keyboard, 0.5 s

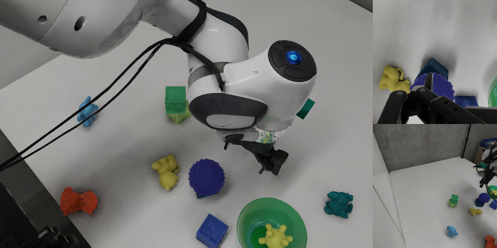R 127 675 341, -4 100 8, 79 8 -61, 88. Camera 831, 0 84 54, 100 0 0

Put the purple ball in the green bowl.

> a44 r2 s9 k3 e4 l1 x1
